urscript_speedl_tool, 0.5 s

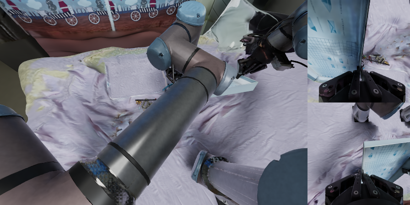R 377 500 358, -19 98 -3, -98 -19 -4, 4. L 117 538 364, 6 100 1, -96 6 -26, 4. Camera 785, 0 91 41, 100 0 0

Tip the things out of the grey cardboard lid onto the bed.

speedl(in_tool([-0.089, -0.098, 0.094, -0.03, -0.42, -0.05]), a=5) # right
rq_move(255) # right
speedl(in_tool([-0.091, -0.093, 0.099, 0.05, -0.41, 0.06]), a=5) # left
rq_move(255) # left
